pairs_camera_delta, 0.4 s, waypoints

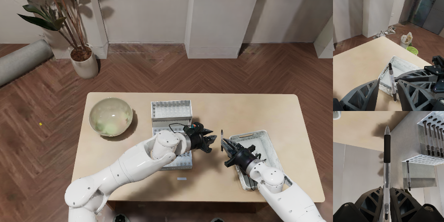R 245 127 1158, -50 -48 72, -85 43 -30, 8. L 182 98 1109, 76 -12 64, 58 57 -59, 23. Camera 1300, 0 -50 -87

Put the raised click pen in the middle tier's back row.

R: position x=-6 y=-4 z=-6 rotation rx=+6.5 ry=-3.0 rz=-2.4 grip=-8 | L: position x=+7 y=+1 z=+0 rotation rx=-1.1 ry=+1.2 rz=+0.4 grip=+1
